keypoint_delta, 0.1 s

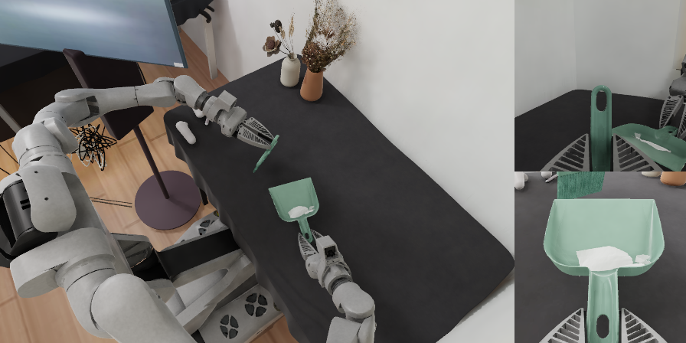R 155 1044 416, -23 58 78, 95 -3 30, 30. L 38 921 685, 84 18 -51, -52 0 -85, 19. Camera 1113, 0 85 53, 100 0 0

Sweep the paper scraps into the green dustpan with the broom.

R493512490526501506470504488 L500500500510500516490500484
